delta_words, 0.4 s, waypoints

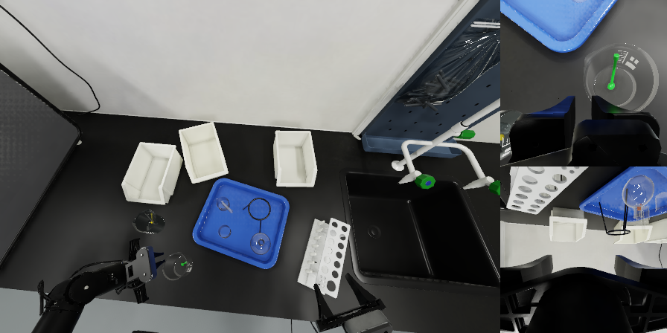R 221 557 -60, -23 41 88, -97 0 -25, 85. L -280 654 0, 40 88 27, 34 13 -93, 15. Camera 776, 1 89 45, 100 -1 0

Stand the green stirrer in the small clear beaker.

R right 0 tipaway 0 open 1 L right 34 down 1 near 18 tipnear 4 tipleft 2 open 1
